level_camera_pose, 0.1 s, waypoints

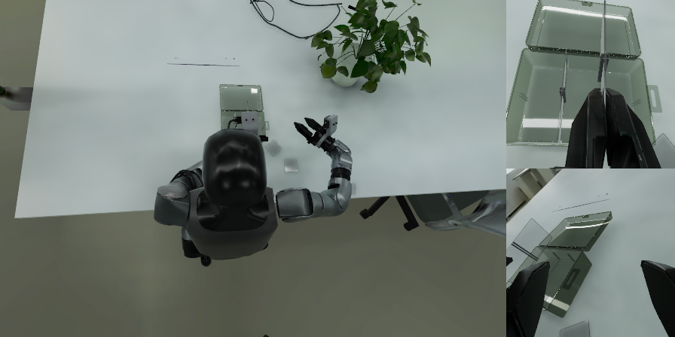R 300 806 394, -66 21 72, 70 50 50, 67. L 113 817 377, 3 59 81, 99 -12 5, 1. Camera 926, 15 95 26, 99 -16 0
R575701348434521572570550550067 L528704344503559581599488505001

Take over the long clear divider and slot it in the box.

R575702348434521572570550550068 L529705344502561579599489506000
